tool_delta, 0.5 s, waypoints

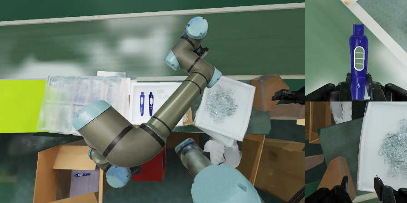R 540 630 82, 0 100 0, -96 0 27, 50. L 149 735 381, 9 98 18, -71 19 -68, 28. Camera 894, -9 99 13, 100 9 0

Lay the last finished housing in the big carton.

R500500500500500500499 L428706461497498480472
